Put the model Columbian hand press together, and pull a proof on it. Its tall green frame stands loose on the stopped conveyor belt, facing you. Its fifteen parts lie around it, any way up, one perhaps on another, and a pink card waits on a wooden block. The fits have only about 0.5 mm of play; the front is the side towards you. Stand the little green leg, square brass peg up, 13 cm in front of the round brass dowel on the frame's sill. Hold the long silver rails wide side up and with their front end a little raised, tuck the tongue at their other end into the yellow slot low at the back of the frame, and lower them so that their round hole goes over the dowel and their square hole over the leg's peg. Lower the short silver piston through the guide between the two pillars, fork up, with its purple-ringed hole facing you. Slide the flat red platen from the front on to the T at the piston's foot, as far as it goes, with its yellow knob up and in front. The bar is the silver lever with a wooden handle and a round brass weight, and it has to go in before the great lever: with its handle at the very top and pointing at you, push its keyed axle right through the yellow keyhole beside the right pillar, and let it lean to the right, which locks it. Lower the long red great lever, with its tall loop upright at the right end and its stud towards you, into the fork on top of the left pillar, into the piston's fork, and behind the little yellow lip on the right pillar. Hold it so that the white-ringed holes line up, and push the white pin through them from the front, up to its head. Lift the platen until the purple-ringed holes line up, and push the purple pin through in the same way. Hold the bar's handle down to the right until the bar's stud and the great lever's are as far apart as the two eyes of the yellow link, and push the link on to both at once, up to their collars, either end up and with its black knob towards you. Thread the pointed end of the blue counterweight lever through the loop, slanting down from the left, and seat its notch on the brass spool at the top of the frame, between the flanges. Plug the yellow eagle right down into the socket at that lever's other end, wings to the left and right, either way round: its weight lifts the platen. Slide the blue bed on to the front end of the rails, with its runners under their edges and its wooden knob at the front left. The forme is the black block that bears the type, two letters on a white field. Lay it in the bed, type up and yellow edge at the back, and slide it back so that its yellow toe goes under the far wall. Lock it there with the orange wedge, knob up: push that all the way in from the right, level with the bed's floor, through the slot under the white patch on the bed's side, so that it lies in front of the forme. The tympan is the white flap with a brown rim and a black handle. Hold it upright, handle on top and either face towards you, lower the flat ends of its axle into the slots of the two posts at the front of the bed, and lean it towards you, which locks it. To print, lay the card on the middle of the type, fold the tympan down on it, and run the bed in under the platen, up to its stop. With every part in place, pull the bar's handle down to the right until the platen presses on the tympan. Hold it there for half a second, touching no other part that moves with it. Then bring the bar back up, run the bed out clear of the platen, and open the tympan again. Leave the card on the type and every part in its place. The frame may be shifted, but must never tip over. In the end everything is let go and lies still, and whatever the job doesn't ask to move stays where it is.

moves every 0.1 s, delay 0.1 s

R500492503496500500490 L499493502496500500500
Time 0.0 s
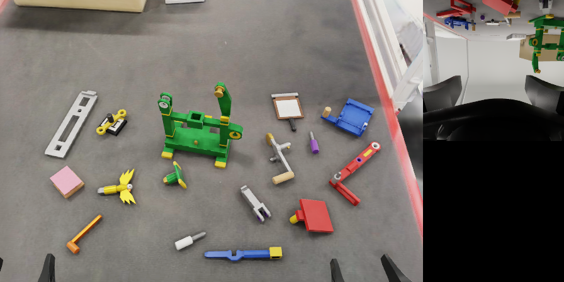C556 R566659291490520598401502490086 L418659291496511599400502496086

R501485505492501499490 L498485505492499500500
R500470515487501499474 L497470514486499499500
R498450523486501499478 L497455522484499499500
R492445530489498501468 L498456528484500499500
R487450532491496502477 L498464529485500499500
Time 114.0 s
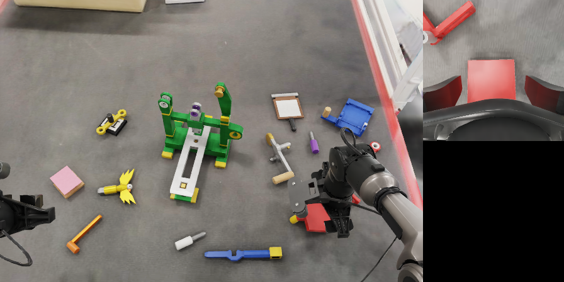C556 R565688325514599500509499400085 L418644311497575566400498497046

R502494487496498498500 L498504512
R502494487496498498500 L498504513
R502494486496498498500 L499505514
R502494487496499499500 L499504514
R501495489 L499504514
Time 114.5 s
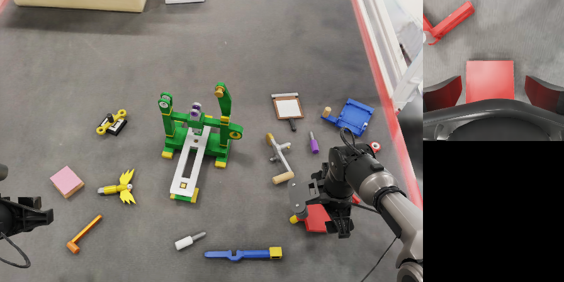C556 R565688324515599499510497401085 L418644310497575566400499497046

R501496492 L499504514
R500499495 L499502511
R500500497 L500500507
L500500503
hold
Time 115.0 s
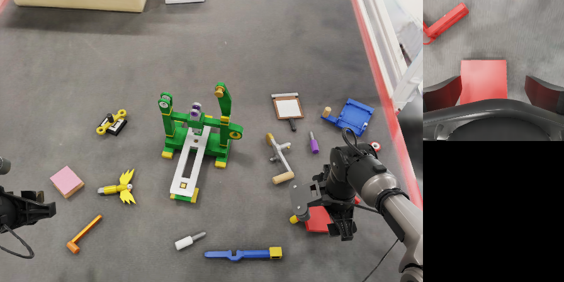C556 R565687322515599497510495401085 L418645314497575566400500496046

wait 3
R500508504501501500500
R501516509502501501500
R501515509
R500517511503501501500
R500517511503501501500
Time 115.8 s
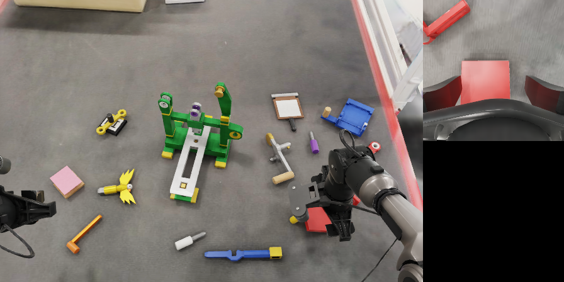C556 R565689323515599498511497401085 L418645314497575566400500496046

R501518511503501501500
R501516510
R502513508
R502511506
R502512504
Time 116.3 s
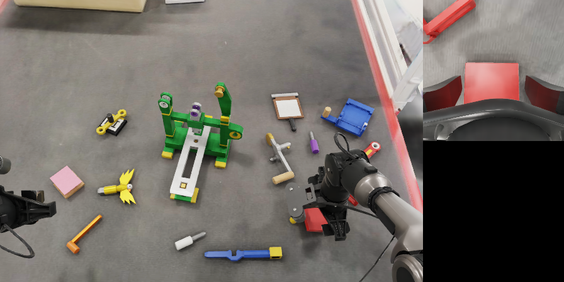C556 R565694325514599500511499401085 L418645314497575566400500496046

R502513503
R502513503501501500500
R502510504
R502507504
R502505504
